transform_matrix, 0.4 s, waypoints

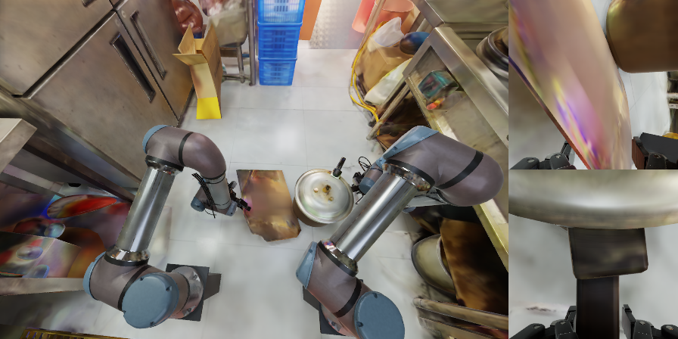R 557 -560 173, 1 -2 -100, 95 32 0, 50. L 392 106 168, -30 -71 -64, -26 -59 77, 63. Camera 91 1 1217, 48 6 -88, 7 -100 -3
right matrix: -0.317 0.948 0.008 0.557 0.948 0.317 -0.022 -0.560 -0.024 0.000 -1.000 0.173; gripper: 0.050
left matrix: 0.917 -0.261 -0.300 0.392 -0.398 -0.587 -0.705 0.106 0.008 0.767 -0.642 0.168; gripper: 0.063

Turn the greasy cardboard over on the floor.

right matrix: -0.319 0.948 0.007 0.557 0.948 0.319 -0.020 -0.558 -0.021 0.000 -1.000 0.172; gripper: 0.011
left matrix: 0.978 0.203 0.040 0.418 0.169 -0.677 -0.716 0.066 -0.118 0.708 -0.696 0.230; gripper: 0.050
